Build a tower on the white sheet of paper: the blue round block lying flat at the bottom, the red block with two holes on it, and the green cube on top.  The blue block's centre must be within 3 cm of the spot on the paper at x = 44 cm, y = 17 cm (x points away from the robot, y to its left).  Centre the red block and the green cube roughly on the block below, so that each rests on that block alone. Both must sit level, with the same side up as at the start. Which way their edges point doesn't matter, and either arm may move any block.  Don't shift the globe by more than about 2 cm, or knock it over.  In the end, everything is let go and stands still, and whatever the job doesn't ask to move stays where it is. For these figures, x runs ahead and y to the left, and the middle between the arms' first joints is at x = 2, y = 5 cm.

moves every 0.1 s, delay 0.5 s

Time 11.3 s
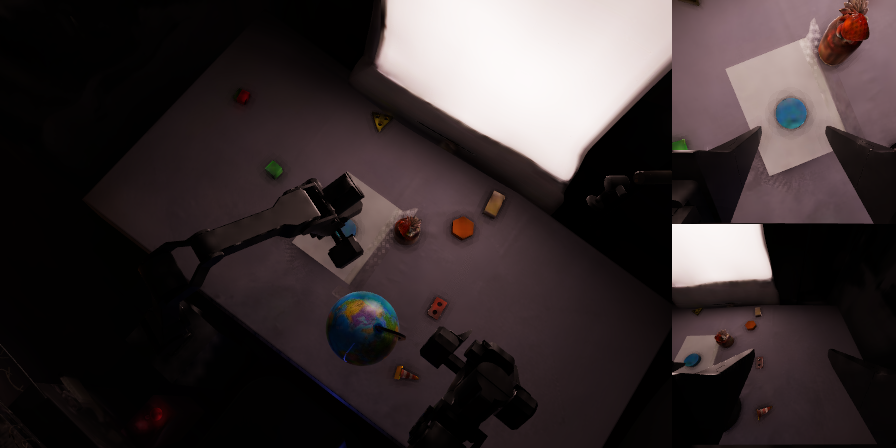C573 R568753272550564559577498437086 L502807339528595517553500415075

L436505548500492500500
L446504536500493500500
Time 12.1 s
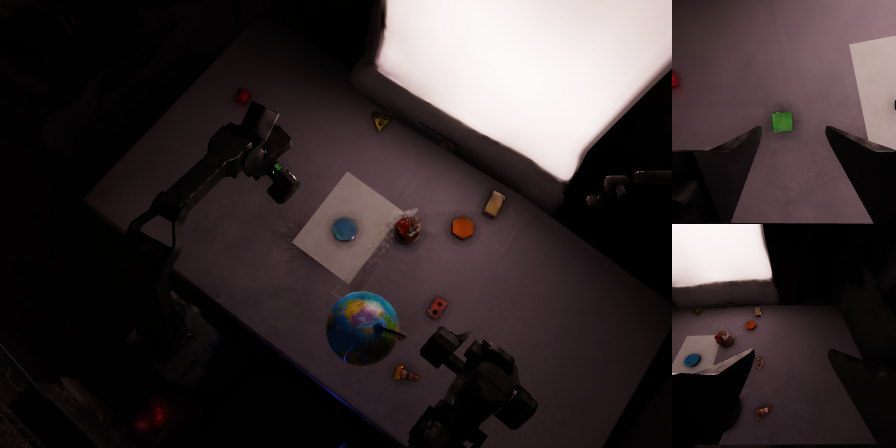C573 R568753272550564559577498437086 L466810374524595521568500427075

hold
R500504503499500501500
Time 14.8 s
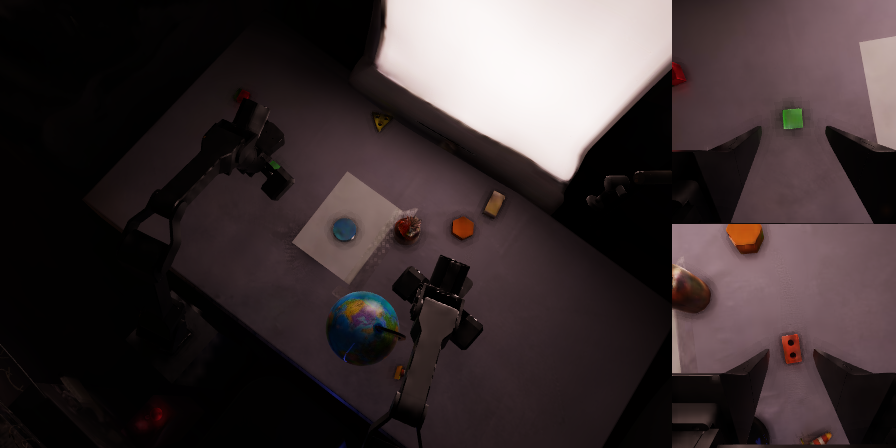C573 R557813300523594525575499434048 L464810375524595521569499427075

R500506500
R500506500
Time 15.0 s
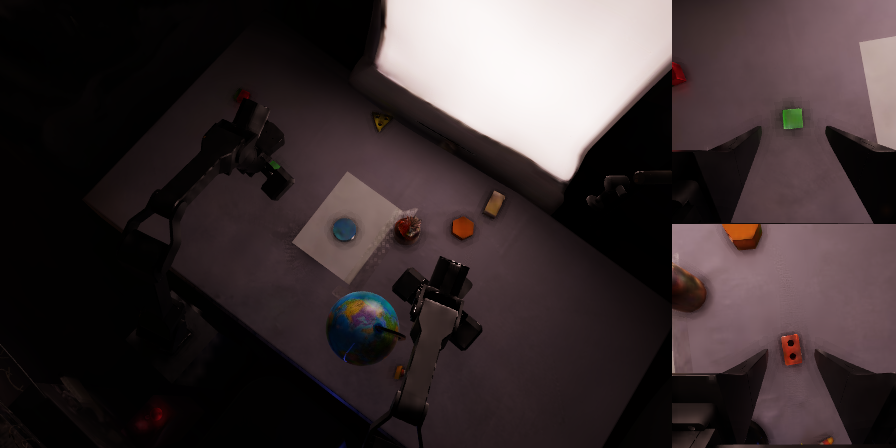C573 R557814300523594525575499434053 L464810375524595521569499427075

R500506500
R500506500
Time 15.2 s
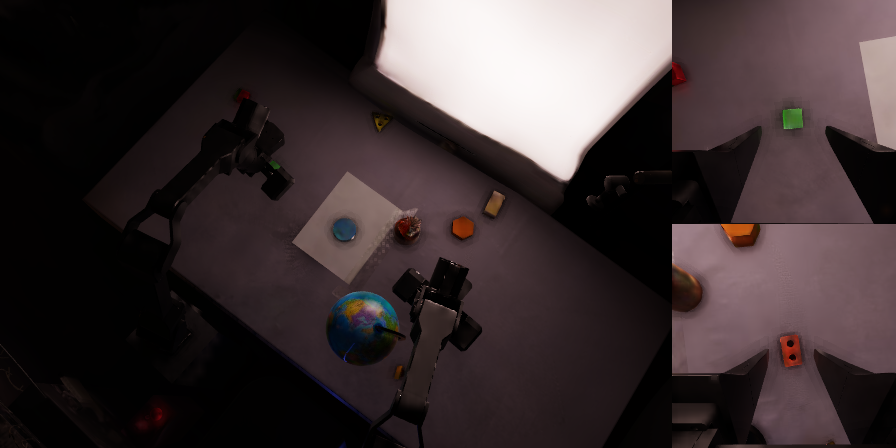C573 R557816300523594525575499434052 L464810375524595521569499427075

R500505499
R500505499
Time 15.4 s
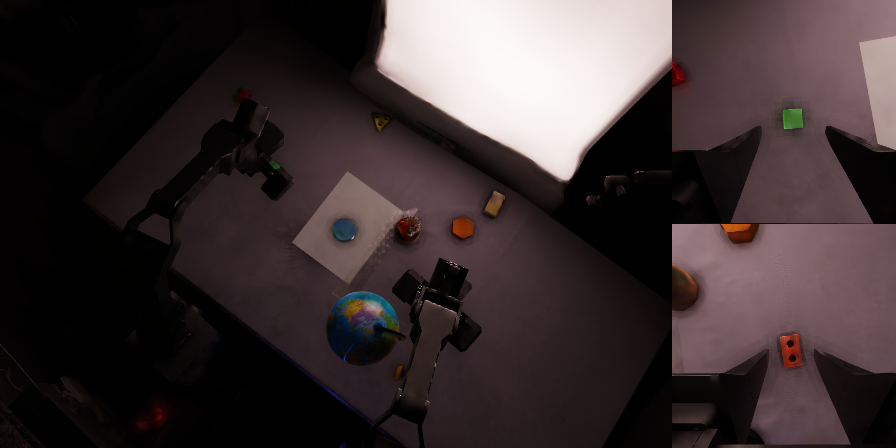C573 R557817300523594525575499434052 L464810375524595521569499427075

R500506499
R500505500
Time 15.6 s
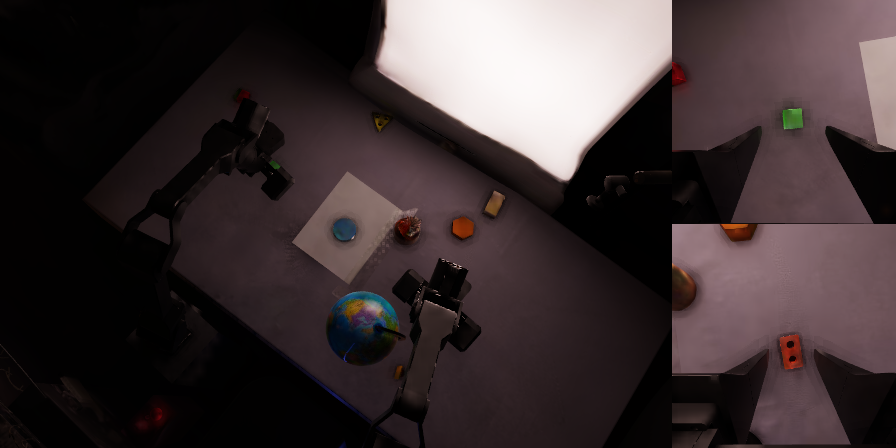C573 R557818300523594525575499434052 L464810375524595521569499427075

R499504500
R500504500
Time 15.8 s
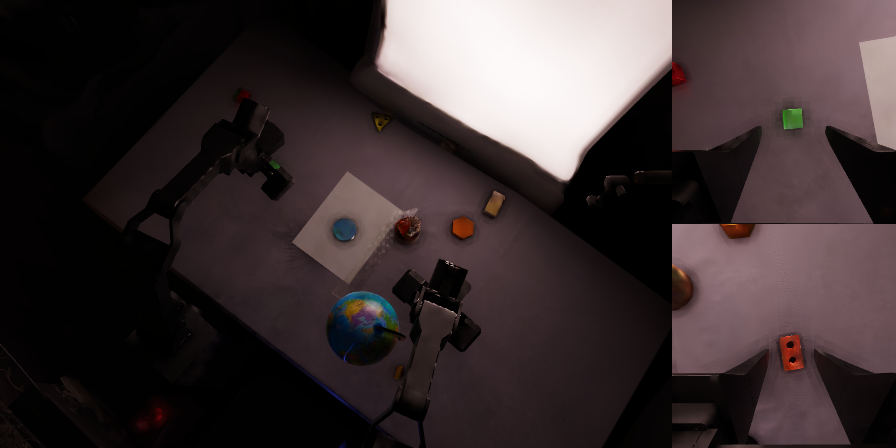C573 R557819300523594525575499434052 L464810375524595521569499427075

R500505500
R500504500
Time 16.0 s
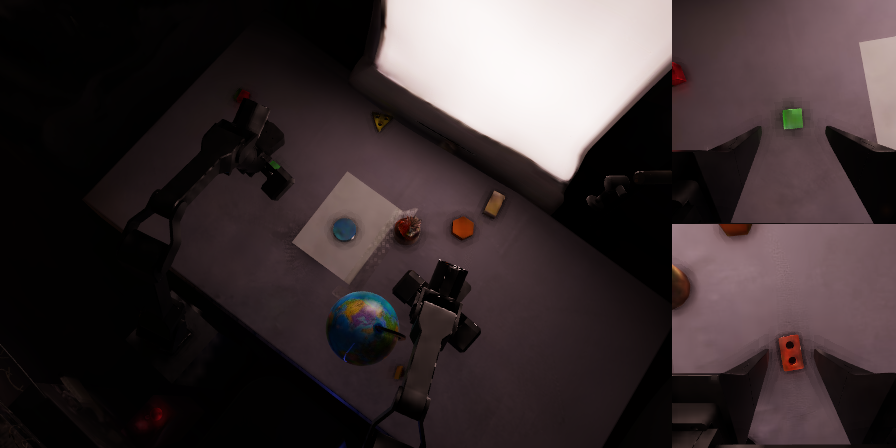C573 R557819300523594525575499434052 L464810375524595521569499427075

R499503499
hold
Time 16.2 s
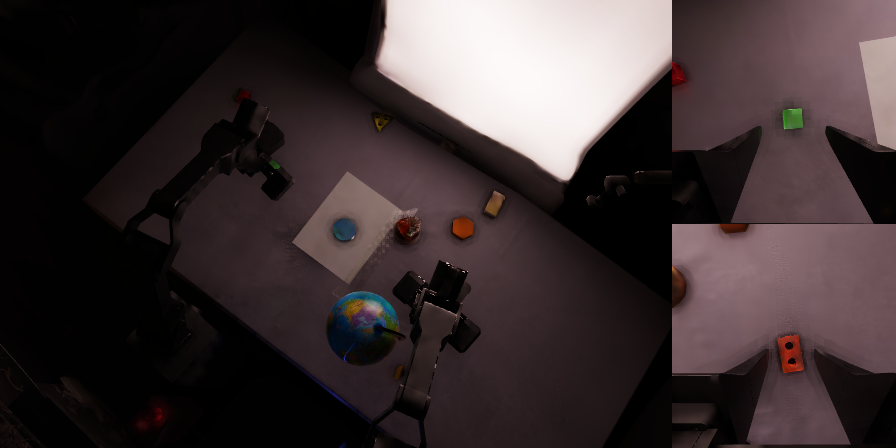C573 R558820300523594525575499434052 L464810375524595521569499427075

hold
hold
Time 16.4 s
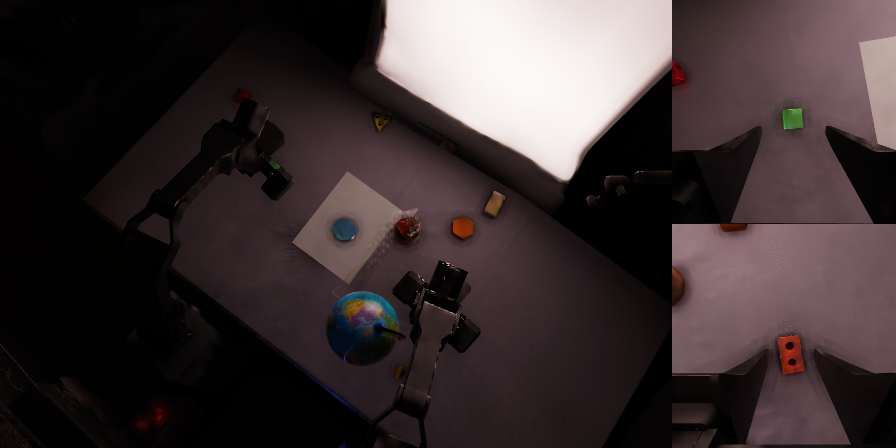C573 R558821300523594525575499434052 L464810375524595521569499427075

hold
hold
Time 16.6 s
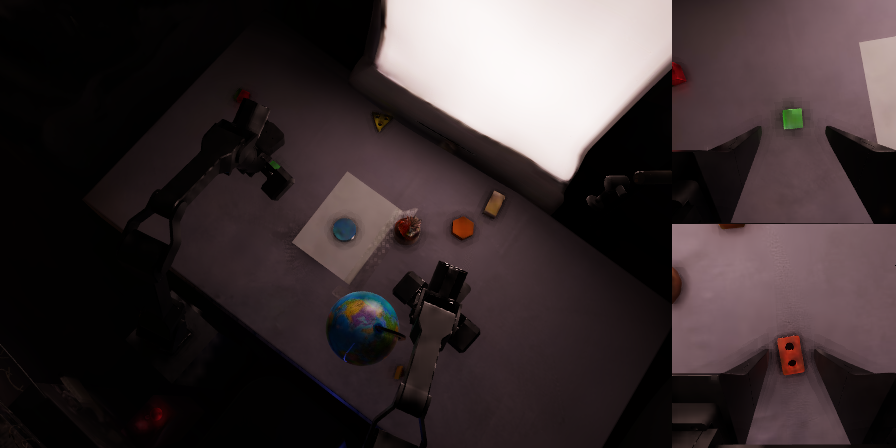C573 R558822300523594525575499433052 L464810375524595521569499427075

hold
hold
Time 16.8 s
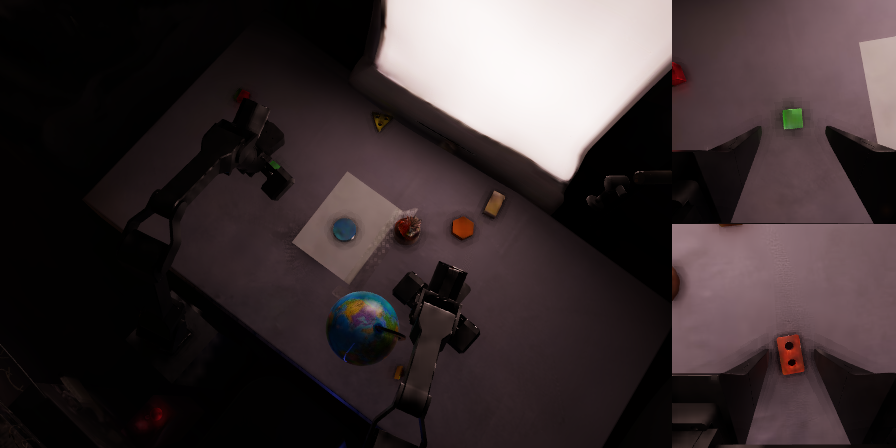C573 R558822300523594524575499434052 L464810375524595521569499427075

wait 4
R500500501499500500460
R500500501499500500460
R500500500500501500462
R500500500500501500477
R500500499500500500478
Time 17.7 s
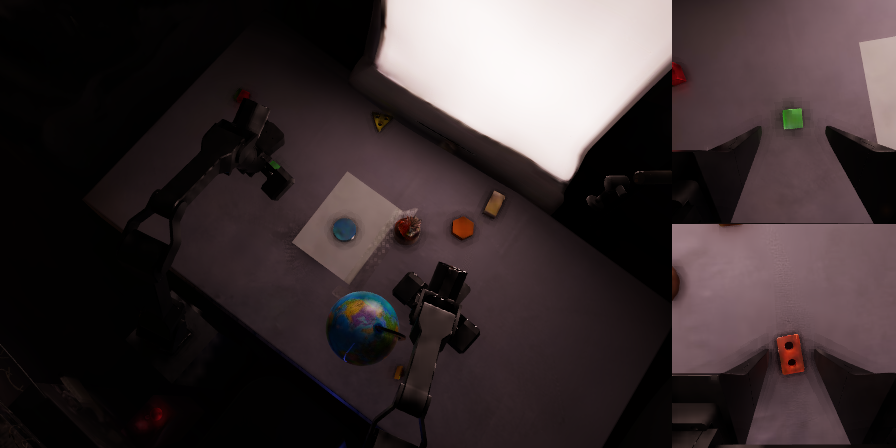C573 R558822299523594524575499434052 L464810375524595521568499427075

R500500500500500500478
R503495501
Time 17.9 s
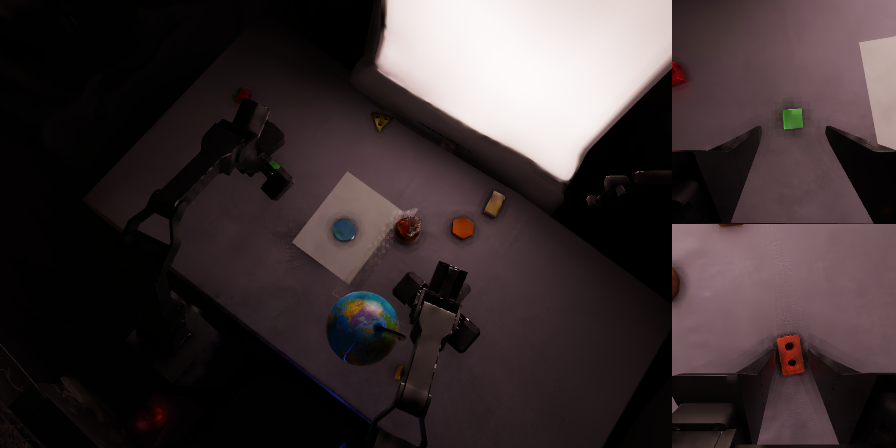C573 R558822300523594524575499434030 L464810375524595521568499427075

R507491502
R509488503
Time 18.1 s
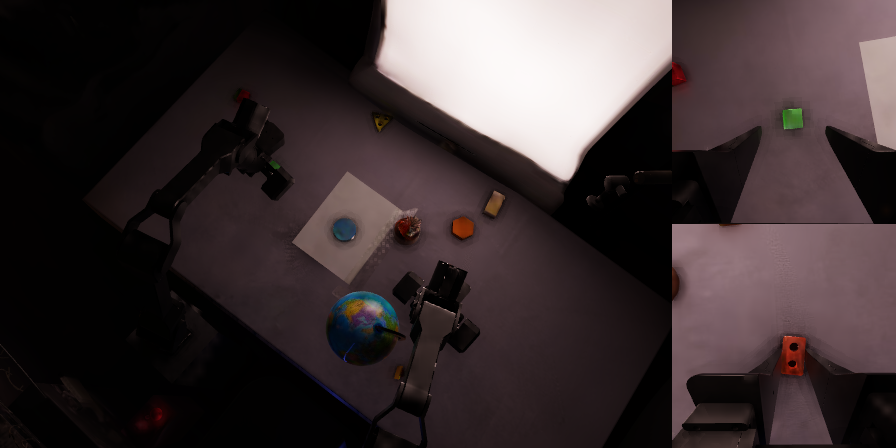C573 R558822300523594524575499433022 L464810375524595521568499427075

R508489503
R508489503
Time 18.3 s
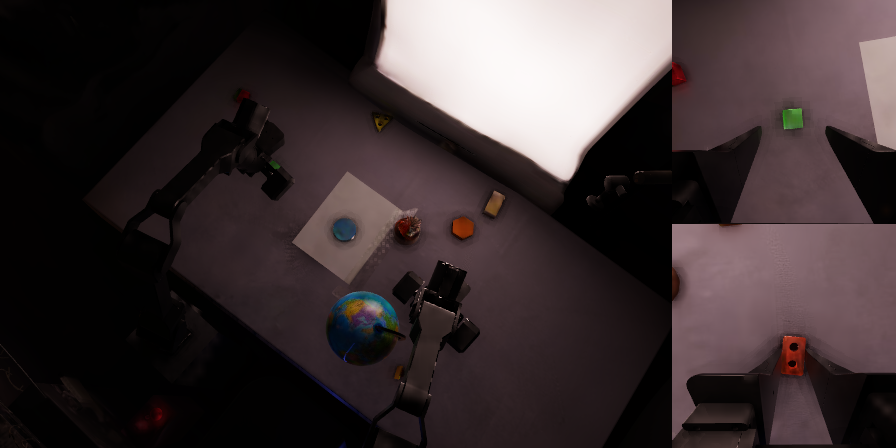C573 R558822300523594524574499433022 L464810375524595521568499427075

R509489503
R509489503
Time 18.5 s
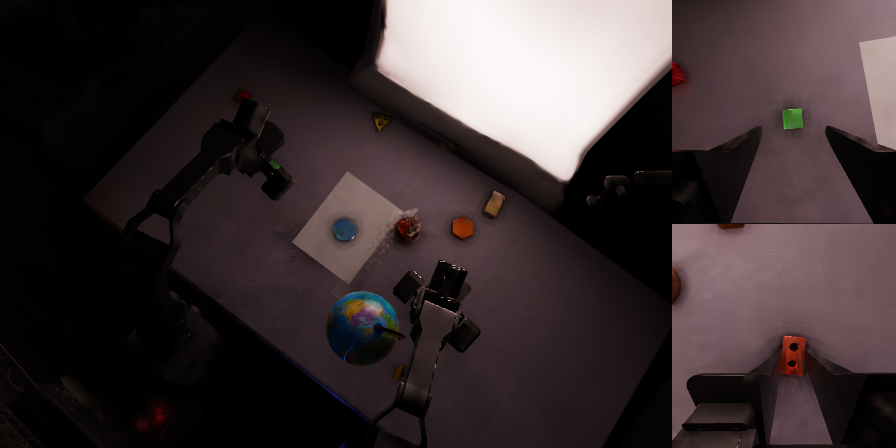C573 R558821300523594524574499433022 L464810375524595521568499427075

R509488502
R508488503
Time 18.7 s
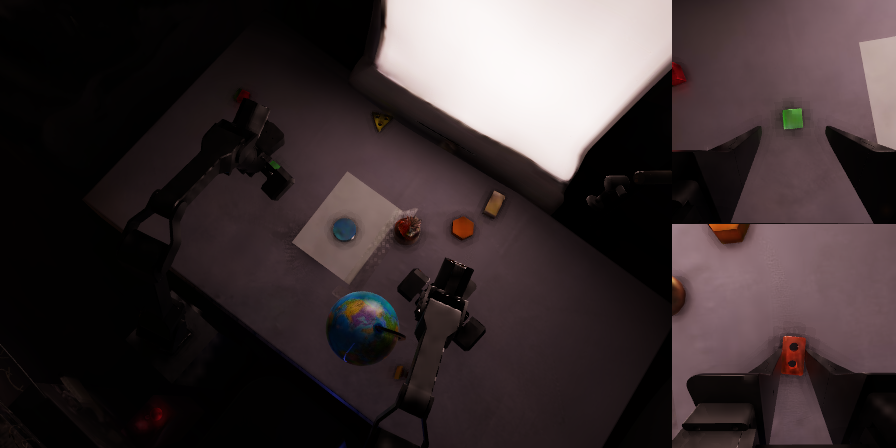C573 R560818301523594524574499433022 L464810375524595521568499427075

R508488503
R508489502
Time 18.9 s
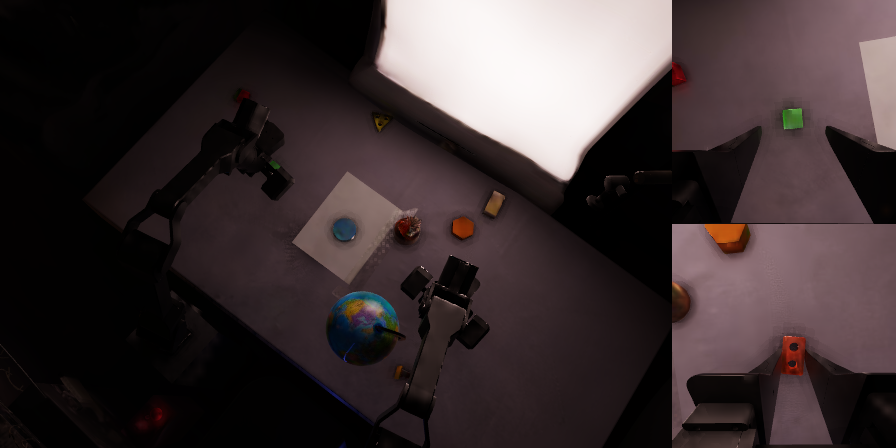C573 R562816301523594524574499433022 L464810375524595521568499427075

R505494501
R502499500
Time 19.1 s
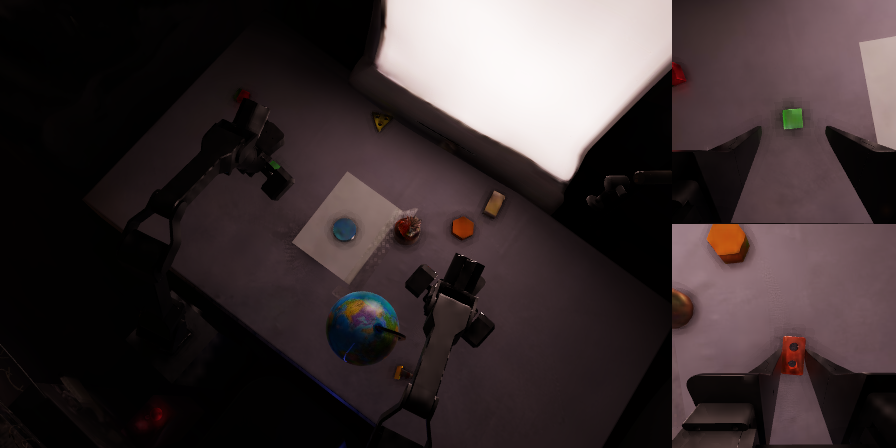C573 R564814302523594524574499433022 L464810375524595521568499427075

hold
hold
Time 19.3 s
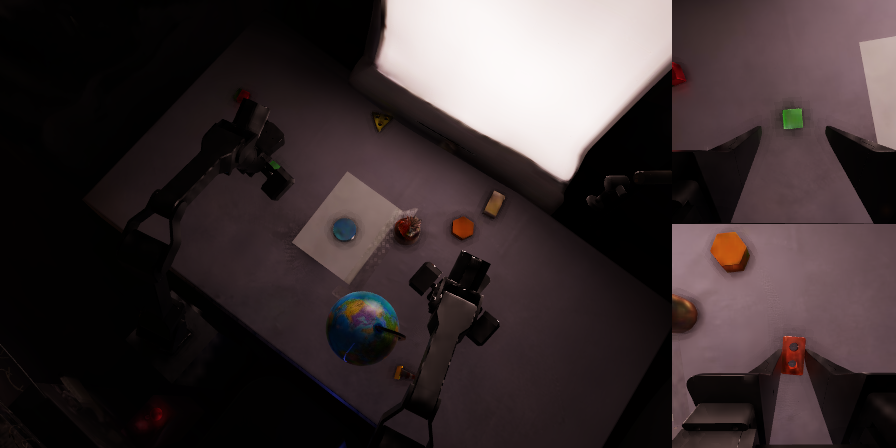C573 R565811302523594524574499433022 L464810375524595521568499427075

hold
hold
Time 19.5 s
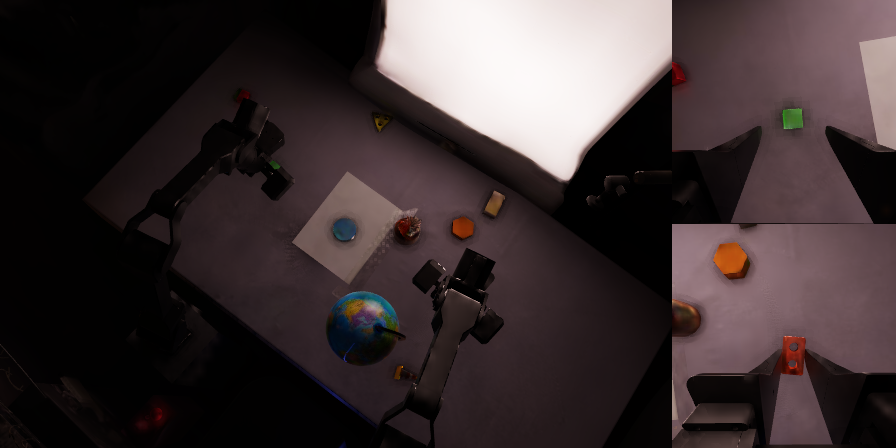C573 R567809303523594524574499433022 L464810375524595521568499427075

hold
R490499511500495500490
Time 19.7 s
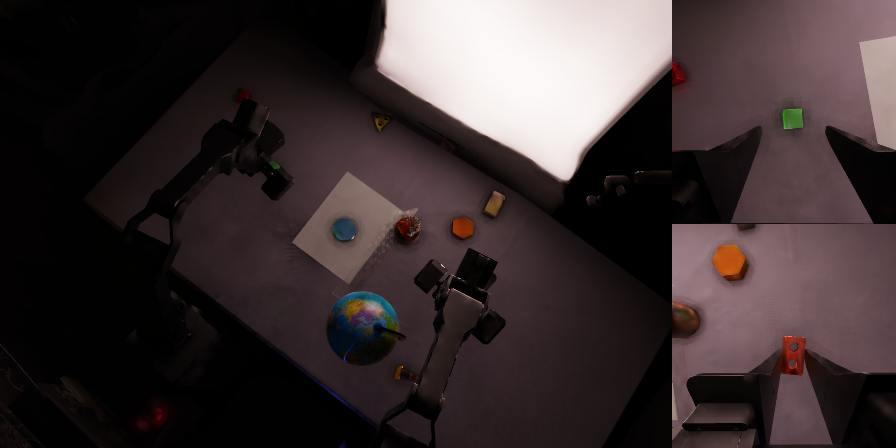C573 R567809303523594524574499433022 L464810375524595521568499427075

R463500538500482500490
R426501566500468500490
R393502577500458500490
R377504568500456499490
R383506548500461499490
R420505526500475500490
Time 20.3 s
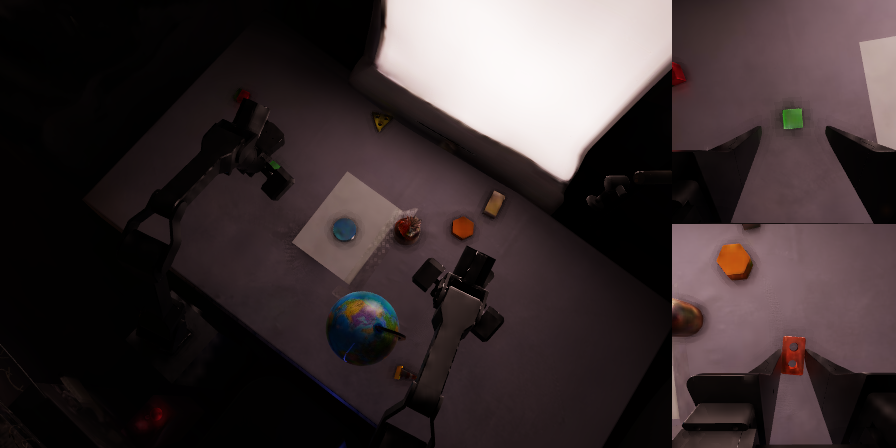C573 R564809306522594525578499437022 L464810375524595521568499427075

R467502509500490500490
R496500502
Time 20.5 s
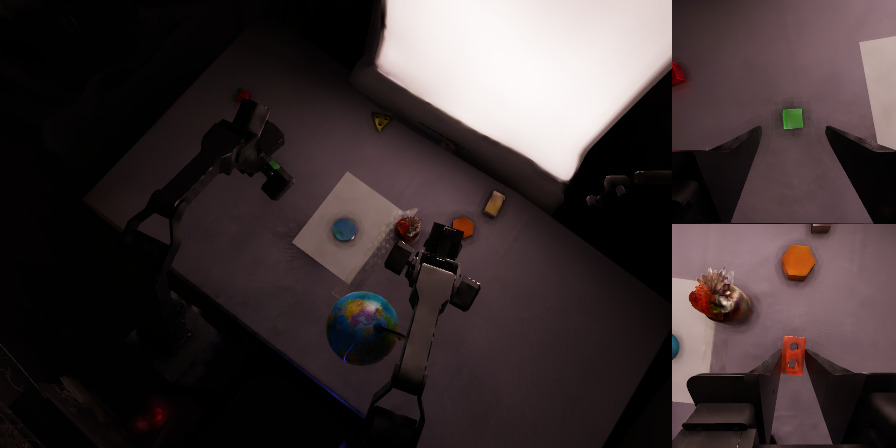C573 R547810321515594529591499458022 L464810375524595521568499427075

hold
hold
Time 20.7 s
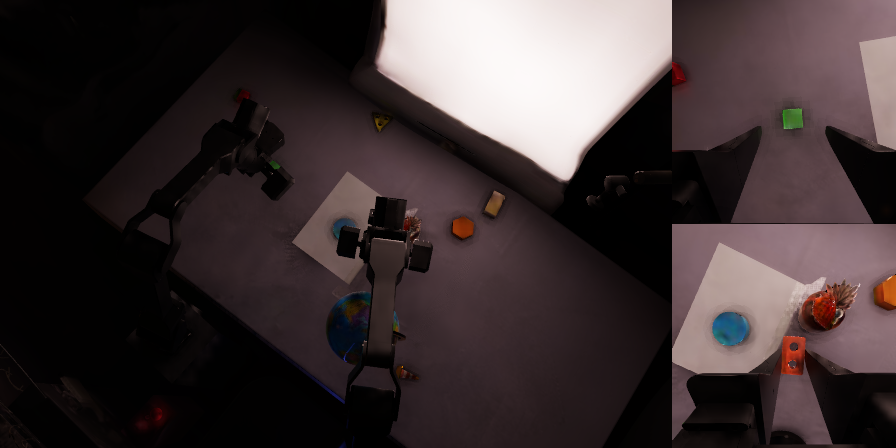C573 R522811333505594533599499487022 L464810375524595521568499427075

hold
hold
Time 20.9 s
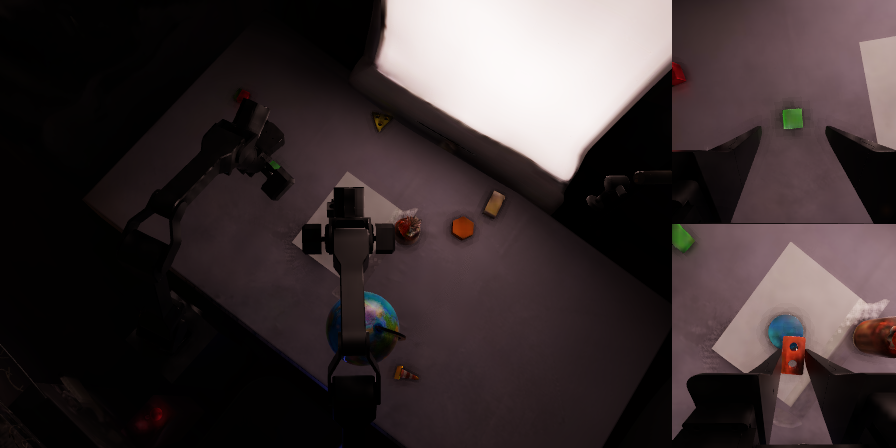C573 R508812337500594533600499503022 L464810375524595521568499427075

R499503505
R497505511
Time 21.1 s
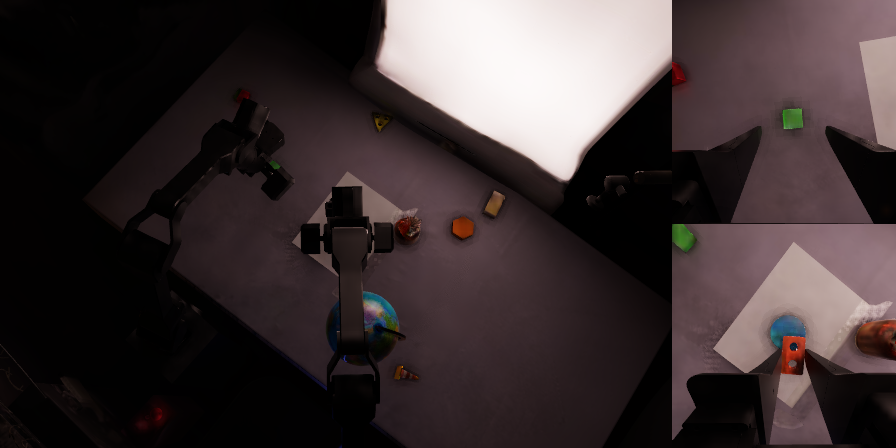C573 R508812338500594533600499503022 L464810375524595521568499427075

R497506514501499501490
R498507513
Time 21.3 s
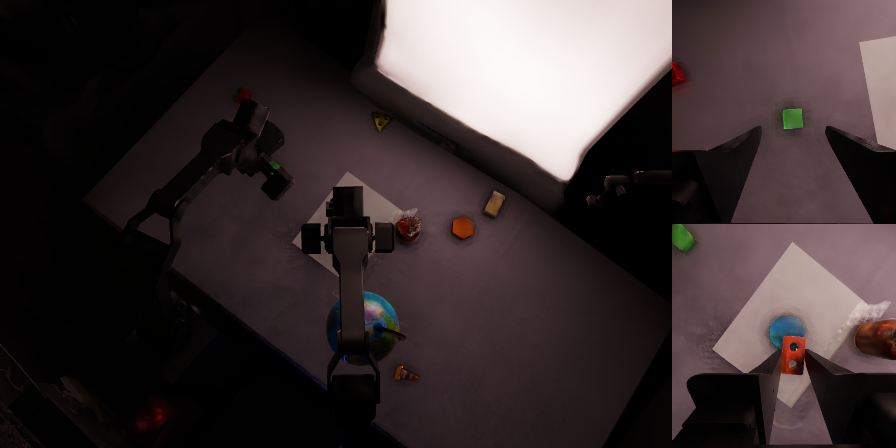C573 R508812338500594533600499503022 L464810375524595521568499427075

R498506510
R499505507
R499506504
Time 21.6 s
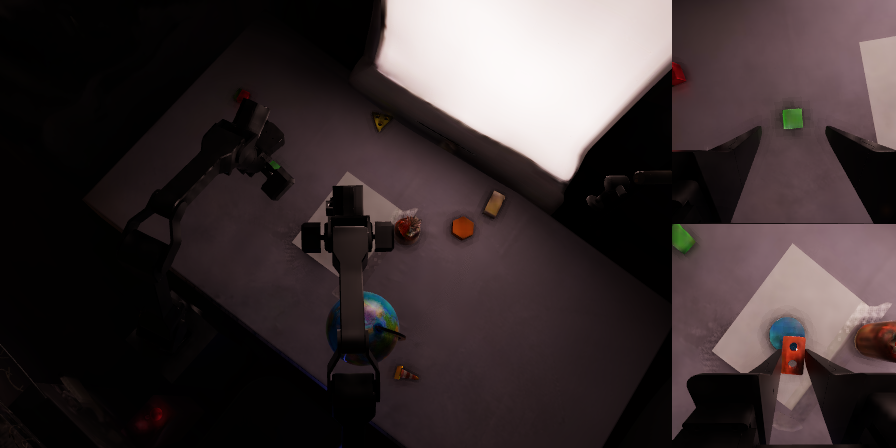C573 R508813339500594533600499503022 L464810375524595521568499427075

R499506502
R499503501
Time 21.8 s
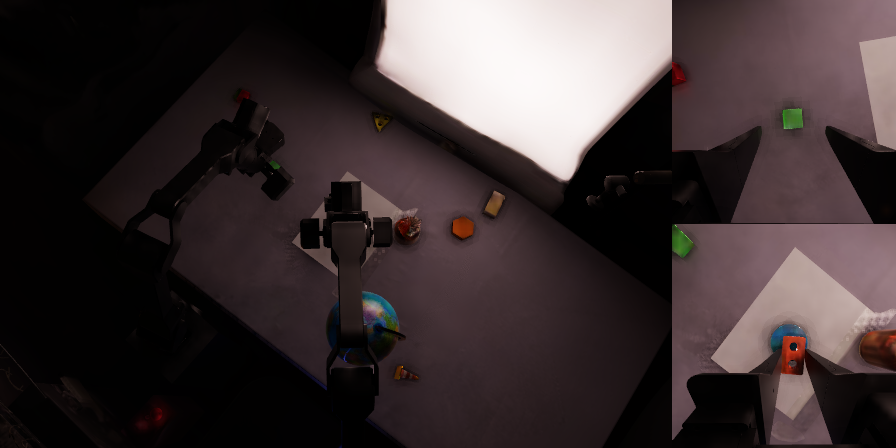C573 R507815342500594533600499503022 L464810375524595521568499427075

R500501500500500500528
R500500500500500500528
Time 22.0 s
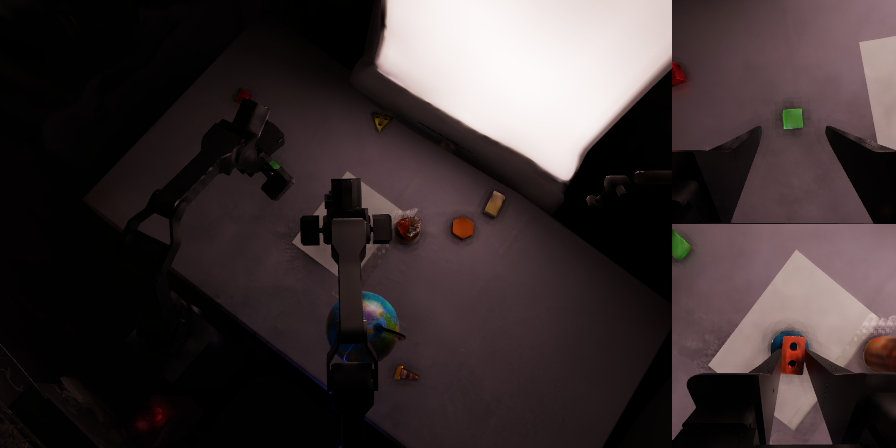C573 R507816343499594534600499503022 L464810375524595521568499427075

R500499500500500500526
R500500500500500500505
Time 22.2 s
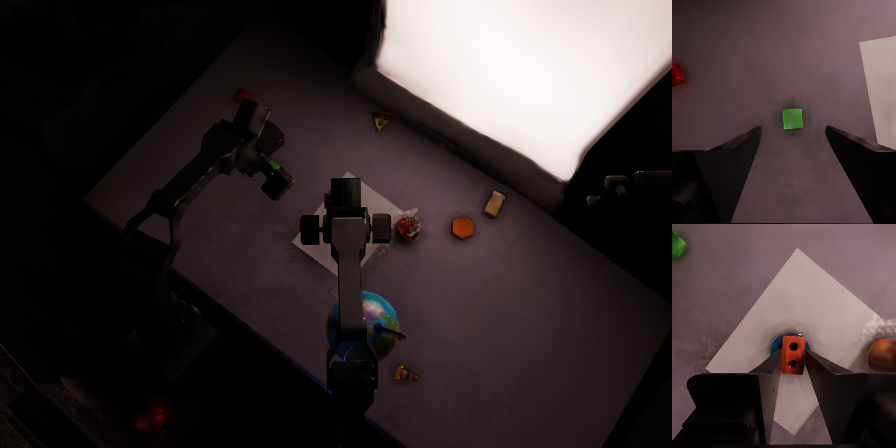C573 R507817344499594533600499504022 L464810375524595521568499427075

hold
hold
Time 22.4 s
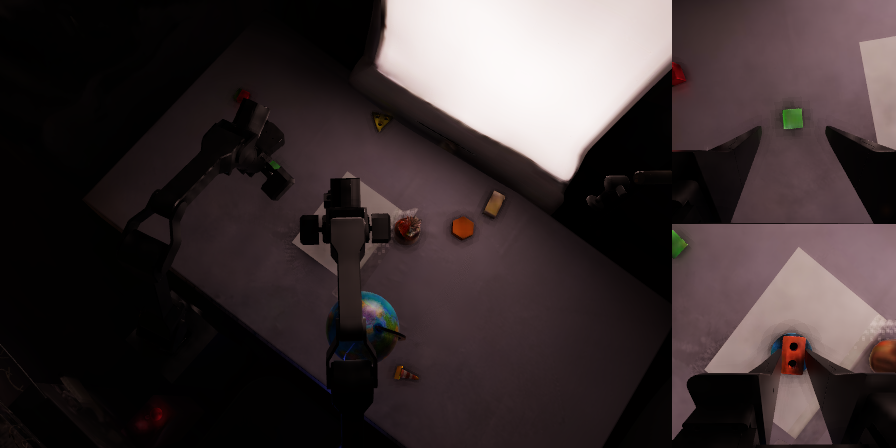C573 R507818344499594533600499504023 L464810375524595521568499427075

hold
hold
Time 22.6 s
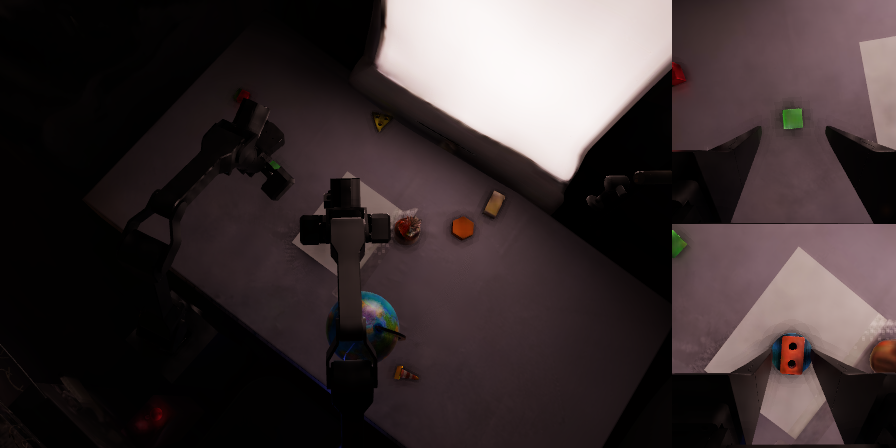C573 R507818344499594533600499504048 L464810375524595521568499427075

R500494500
R500488500
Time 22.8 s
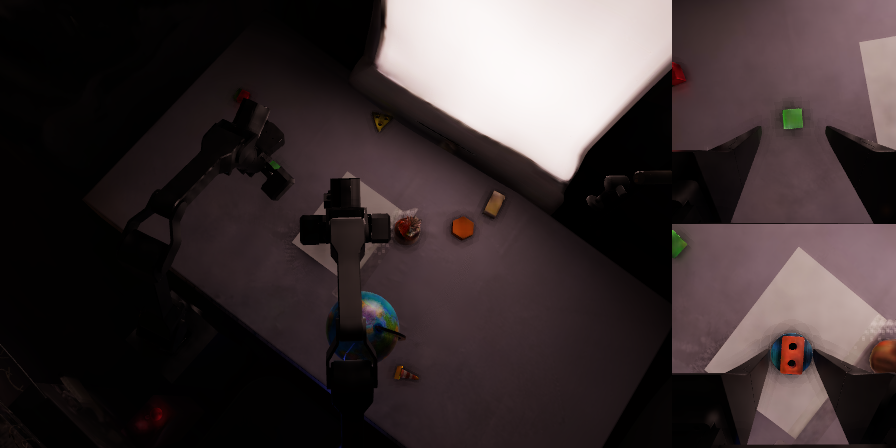C573 R507818344499594533600499504050 L464810375524595521568499427075

R500484501
R500488501
R500489497
R500490493
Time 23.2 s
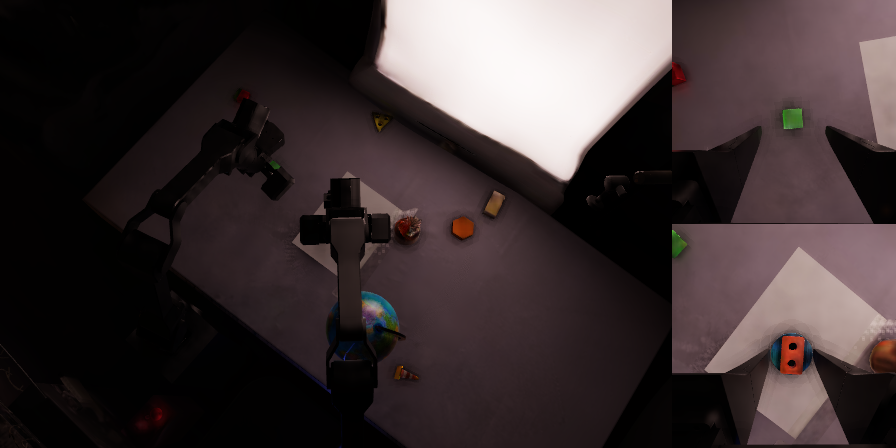C573 R507818344499594533600499504050 L464810375524595521568499427075

R500486492
R500487493
